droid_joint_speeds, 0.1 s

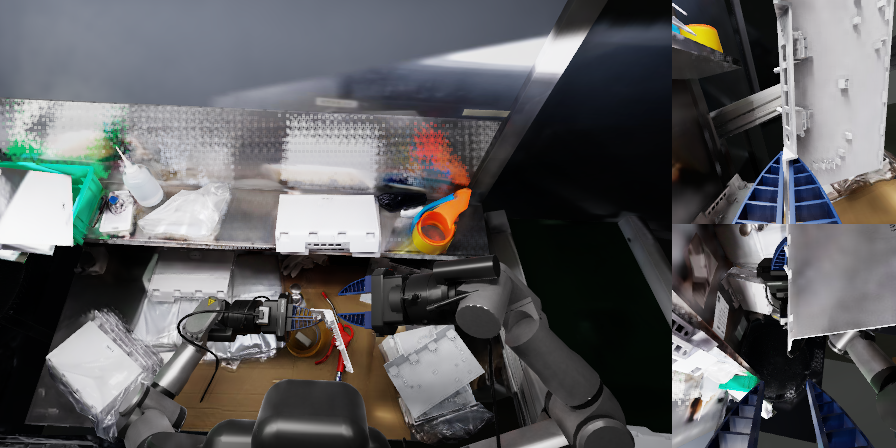R joints -96 -95 49 -113 -145 65 44, 308 -67 475, 13 74 -66, -98 -1 -21, 36. L joints -27 35 -25 -84 -38 -68 21, 345 -11 241, -5 -98 21, -98 1 -19, 4. Camera 42 -45 1269, 49 0 -87, 4 -100 2

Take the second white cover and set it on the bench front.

[0.00, -0.05, -0.03, 0.06, -0.03, 0.06, -0.03, 0.64, 0.27, 1.02, 0.00, -0.77, -0.20, 0.30, -0.87, 1.00]
